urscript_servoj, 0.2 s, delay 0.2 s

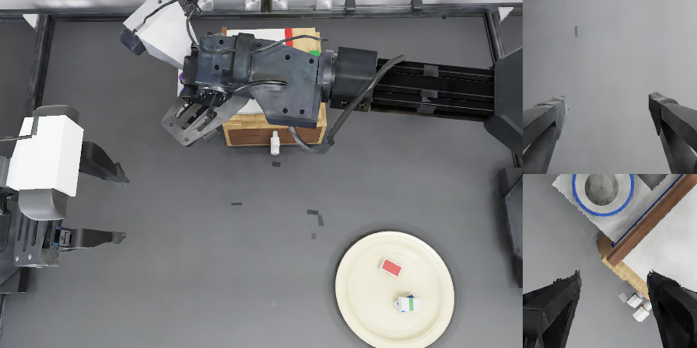R joints -10 37 -32 -15 79 37, 151 65 143, 27 8 -96, 69 -71 14, 47. L joints -2 -35 47 1 43 -2, -3 179 206, 0 -58 -82, -100 0 0, 59. Camera -116 8 679, 30 1 -95, -1 -100 -1
servoj([-0.1768, 0.6419, -0.5671, -0.2615, 1.3798, 0.6374]) # right
rq_move(63) # right
servoj([-0.0316, -0.6164, 0.8168, 0.0190, 0.7576, -0.0335]) # left
rq_move(16) # left

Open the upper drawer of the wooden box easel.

servoj([-0.0637, 0.5435, -0.3678, -0.4531, 1.3734, 1.0903]) # right
rq_move(82) # right
rq_move(15) # left
